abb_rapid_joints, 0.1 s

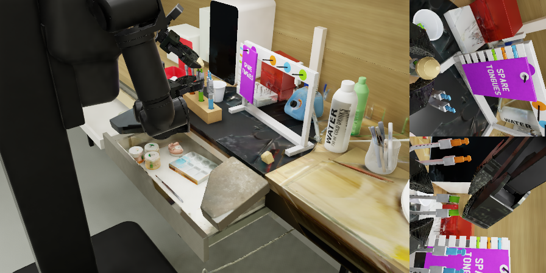R joints -14 -11 74 -88 -11 -12 -67, 414 80 142, 100 9 0, 9 -100 1, 37. L joints -43 67 -58 -138 85 39 34, 414 80 203, 60 -47 -64, -64 -77 -3, 33. Camera -380 -1075 737, 49 70 -52, 81 -58 -1
T_ROB_R: MoveAbsJ [-13.7,-11.4,74.3,-87.5,-11.5,-11.7,-67.2], vmax, fine, tool0;
T_ROB_R: g_MoveTo 36.7;
T_ROB_L: MoveAbsJ [-43.2,67.1,-57.6,-138.4,84.6,38.9,33.7], vmax, fine, tool0;
T_ROB_L: g_MoveTo 33.2;

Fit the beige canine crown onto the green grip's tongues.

T_ROB_R: MoveAbsJ [-13.6,-11.4,74.4,-87.5,-11.5,-11.7,-67.1], vmax, fine, tool0;
T_ROB_L: MoveAbsJ [-43.3,67.0,-57.6,-138.5,84.5,39.0,34.0], vmax, fine, tool0;
T_ROB_L: g_MoveTo 47.6;
